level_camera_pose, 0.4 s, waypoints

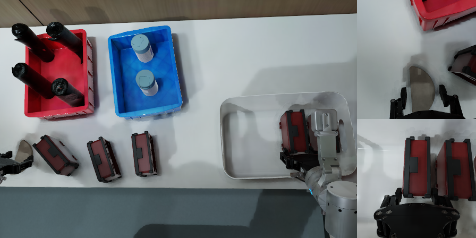R 222 796 114, -2 86 52, 100 -1 5, 53. L -521 830 114, 10 88 46, 98 -1 -20, 59. Camera 861, -9 96 25, 100 9 0
R555699278498586552600499505053 L370708279510588546598499480059

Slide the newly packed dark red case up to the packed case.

R555696284518585549598478502067 L370708278510588546598499480060
